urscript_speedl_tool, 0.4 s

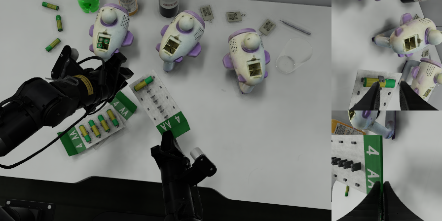R 8 742 129, -11 40 91, 51 81 -29, 1. L -90 639 241, 46 75 48, 54 -66 52, 20. Camera 863, 0 97 25, 100 0 0

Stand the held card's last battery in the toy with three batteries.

speedl(in_tool([-0.018, -0.027, 0.003, -0.05, 0.03, 0.80]), a=5) # right
rq_move(255) # right
speedl(in_tool([-0.075, -0.001, 0.008, 0.03, -0.26, -0.89]), a=5) # left
rq_move(206) # left
